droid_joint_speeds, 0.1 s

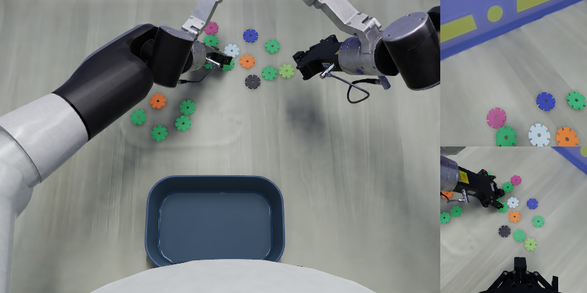R joints 79 53 -87 -92 77 47 6, 534 -143 151, 42 42 -81, 71 -71 0, 0. L joints -69 10 93 -49 -90 34 14, 620 13 20, 51 -28 -81, -48 -88 0, 0. Camera 145 -1 860, 30 0 -95, 0 -100 0

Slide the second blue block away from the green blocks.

[0.00, 0.00, 0.00, 0.00, 0.00, 0.00, 0.00, 1.00, 0.03, 0.18, -0.01, -0.26, -0.02, -0.02, 0.09, 1.00]
